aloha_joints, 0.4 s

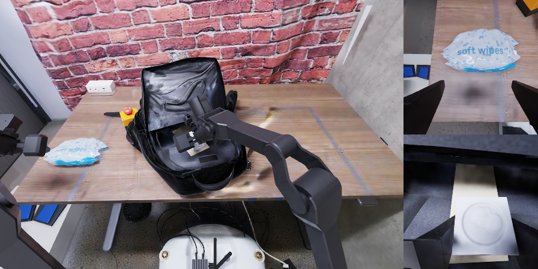R joints 33 128 105 -29 2 4, 489 59 98, 53 31 -79, 48 -88 -2, 49. L joints 47 122 116 -61 23 42, 385 573 162, 52 0 -85, 1 -100 0, 86. Camera 0 30 625, 70 1 -72, 0 -100 -1
[0.826, 2.137, 2.017, -1.058, 0.393, 0.736, 1.00, 0.572, 2.227, 1.826, -0.508, 0.027, 0.073, 0.57]

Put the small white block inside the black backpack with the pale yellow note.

[0.826, 2.137, 2.017, -1.058, 0.393, 0.737, 1.00, 0.572, 2.229, 1.830, -0.509, 0.028, 0.073, 1.00]
